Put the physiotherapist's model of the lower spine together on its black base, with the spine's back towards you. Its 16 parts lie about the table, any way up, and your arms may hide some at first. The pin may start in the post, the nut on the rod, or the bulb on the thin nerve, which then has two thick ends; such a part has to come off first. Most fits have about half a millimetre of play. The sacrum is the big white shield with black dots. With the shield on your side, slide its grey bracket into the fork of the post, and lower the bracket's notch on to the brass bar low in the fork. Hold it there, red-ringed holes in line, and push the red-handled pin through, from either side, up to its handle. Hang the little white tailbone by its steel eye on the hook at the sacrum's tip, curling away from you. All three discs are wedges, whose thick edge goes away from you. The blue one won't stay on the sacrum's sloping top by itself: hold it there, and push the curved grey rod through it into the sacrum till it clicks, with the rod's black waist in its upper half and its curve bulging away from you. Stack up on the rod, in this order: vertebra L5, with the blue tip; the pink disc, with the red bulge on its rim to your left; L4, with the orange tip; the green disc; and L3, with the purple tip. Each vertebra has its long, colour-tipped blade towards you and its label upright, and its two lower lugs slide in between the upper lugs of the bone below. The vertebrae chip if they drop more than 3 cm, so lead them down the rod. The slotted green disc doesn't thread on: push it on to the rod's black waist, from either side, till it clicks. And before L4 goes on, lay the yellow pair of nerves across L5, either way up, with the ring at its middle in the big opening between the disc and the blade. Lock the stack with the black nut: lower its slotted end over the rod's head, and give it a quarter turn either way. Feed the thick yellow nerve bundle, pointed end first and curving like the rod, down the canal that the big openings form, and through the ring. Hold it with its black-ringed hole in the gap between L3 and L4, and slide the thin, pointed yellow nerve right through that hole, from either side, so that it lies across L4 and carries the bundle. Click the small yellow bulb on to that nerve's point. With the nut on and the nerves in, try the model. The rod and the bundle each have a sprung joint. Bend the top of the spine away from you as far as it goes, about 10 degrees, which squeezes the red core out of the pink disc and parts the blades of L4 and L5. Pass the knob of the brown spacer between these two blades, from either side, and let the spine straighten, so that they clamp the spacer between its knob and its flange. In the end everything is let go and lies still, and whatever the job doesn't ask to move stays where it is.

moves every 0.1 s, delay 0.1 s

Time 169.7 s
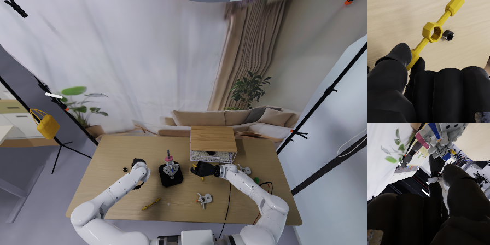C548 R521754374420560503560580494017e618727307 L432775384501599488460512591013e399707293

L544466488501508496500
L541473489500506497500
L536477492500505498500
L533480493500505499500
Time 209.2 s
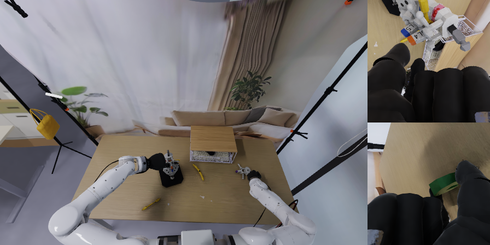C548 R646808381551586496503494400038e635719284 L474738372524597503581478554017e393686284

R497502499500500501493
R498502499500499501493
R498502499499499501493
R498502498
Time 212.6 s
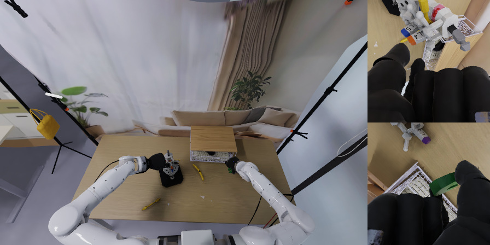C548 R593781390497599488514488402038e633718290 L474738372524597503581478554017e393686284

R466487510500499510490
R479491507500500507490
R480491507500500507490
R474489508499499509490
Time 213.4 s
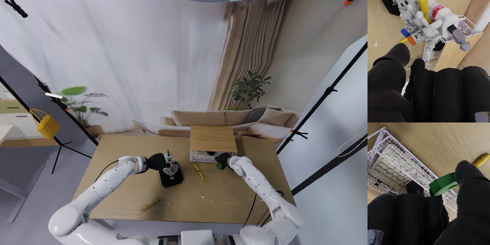C548 R572774394474595484518488402038e627723297 L474738372524597503581478554017e393686284

R466487509500499511490
R480491506500500507490
R480492506500500507490
R473490508499499509490
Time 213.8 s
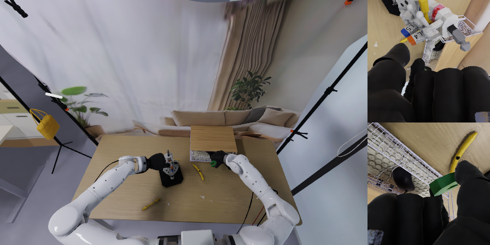C548 R561770396463591482520489403038e623726301 L474738372524597503581478554017e393686284

R466487510499499511490
R479491507500500507490
R479492506500500506490
R472490508499499509490
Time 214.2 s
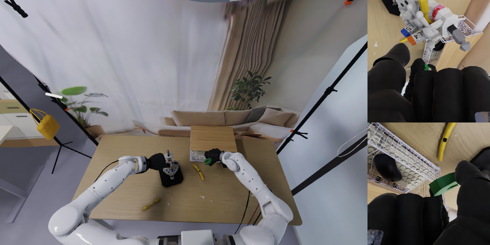C548 R550767398453586480522490403038e619728304 L474738372524597503581478554017e393686284

R465487509499499511490
R480491507500500507490
R480491507500500507490
R473489508499500509490
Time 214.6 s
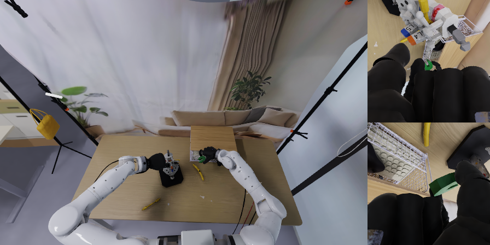C548 R539764401443580478525491403038e613731308 L474738372524597503581478554017e393686284

R465487509499499511490
R479491506500499507490
R480492506500499507490
R473489508499500509490
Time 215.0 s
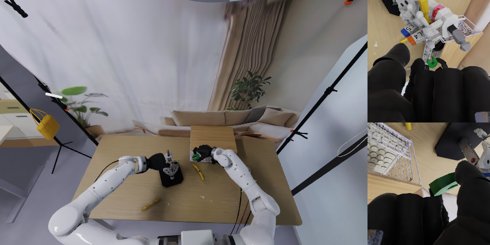C548 R529760403435572476527492404038e607733311 L474738372524597503581478554017e393686284

R465487509499499511490
R478491507500500507490
R479492506499500507490
R473490508499500509490
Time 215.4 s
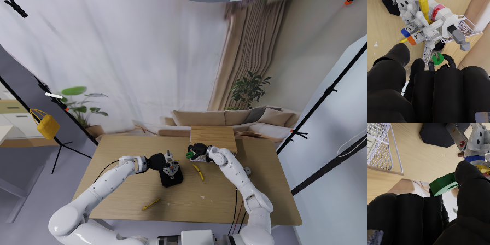C548 R518756405427563474528494404038e601734315 L474738372524597503581478554017e393686284

R468488508499499510490
R479492506499499507490
R484494505500500505490
R484494504500500505490
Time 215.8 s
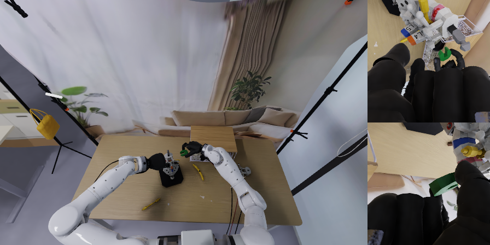C548 R507753407421555472530495405038e594735317 L474738372524597503581478554017e393686284

R483494503500500505490
R487495503500500504490
R490496502500500503490
R492497501
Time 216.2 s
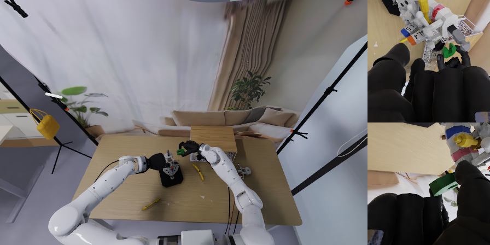C548 R502752407419551472531496405038e591736318 L474738372524597503581478554017e393686284

R493497500
R493498499
R492499499
R491499498
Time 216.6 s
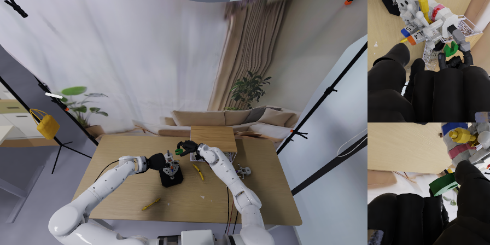C548 R499751407418550472530496405038e590736318 L474738372524597503581478554017e393686284

R494499499
R497499499
hold
hold
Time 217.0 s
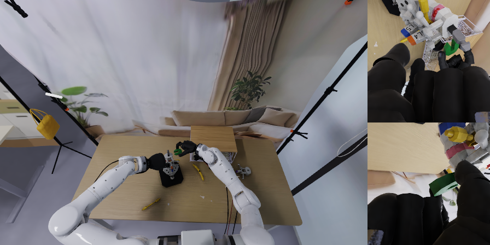C548 R498751406418550472531497405038e588736319 L474738372524597503581478554017e393686284

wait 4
R494500499
R488501497
R484500495
R484500495
R485501496
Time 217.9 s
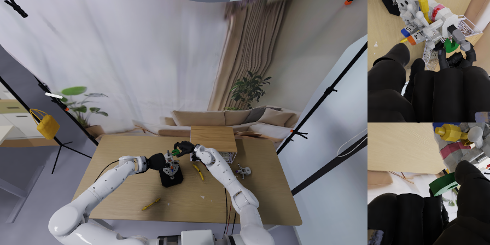C548 R492751405418550472530497405038e586737319 L474738372524597503581478554017e393686284

R487501496
R490501497
R491501497
R491501497
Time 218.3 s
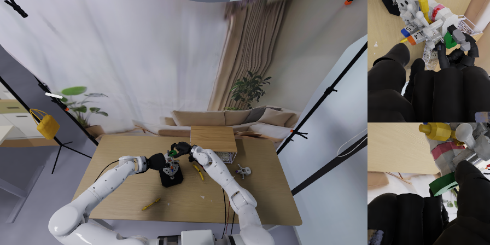C548 R488752404418550472530497405038e584737319 L474738372524597503581478554017e393686284

R492501497
R492500498
R493500498
R493500498
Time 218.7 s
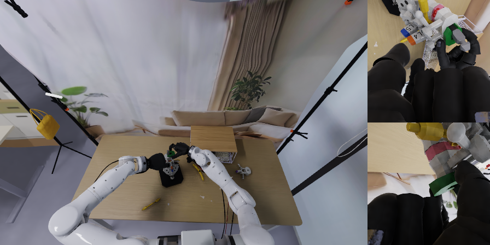C548 R485752402418550472530497405038e583738319 L474738372524597503581478554017e393686284

R493500498
R492500497
R492500498
R493500498
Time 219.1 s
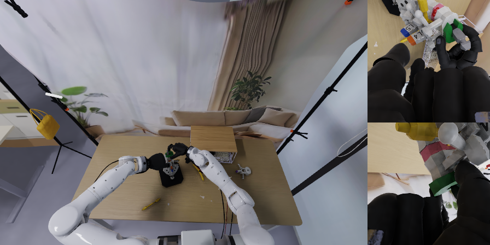C548 R483752402418550472530497405038e581738319 L474738372524597503581478554017e393686284

R493500498
R496500499
R498500499
hold
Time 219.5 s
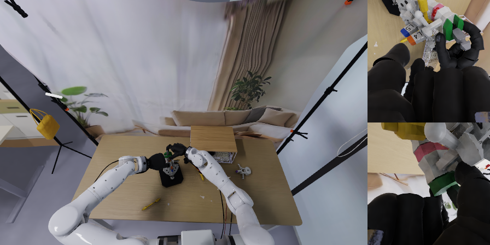C548 R481752401418550472530497405038e580738319 L474738372524597503581478554017e393686284

hold
R499500500500500500514
hold
R499500500500500500494
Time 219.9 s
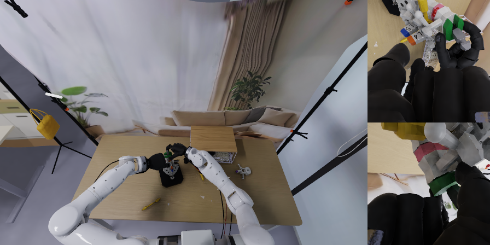C548 R481752401418550472530497405044e580738319 L474738372524597503581478554017e393686284

R500500500500500500490
hold
hold
hold
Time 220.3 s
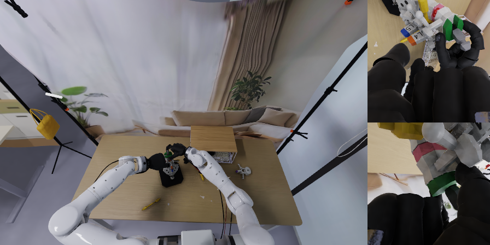C548 R481752401418550472530497405038e580738319 L474738372524597503581478554017e393686284

hold
R502503501500500500512
R504505501500500500512
R504498501499500500505
R503490501
R502479502
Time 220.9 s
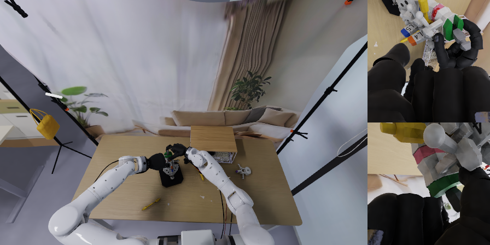C548 R481751401418550471531496405044e580738320 L474738372524597503581478554017e393686284

R502474502
R502474502
R502477501
R502486501
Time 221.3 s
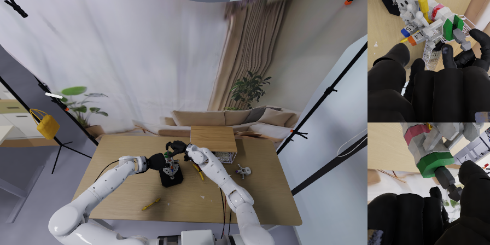C548 R481742401418550471531496405045e581736321 L474738372524597503581478554017e393686284

R502494502
R502499501
R502499501
R502500501
R502500501
R502500501
R502499501
R502499501
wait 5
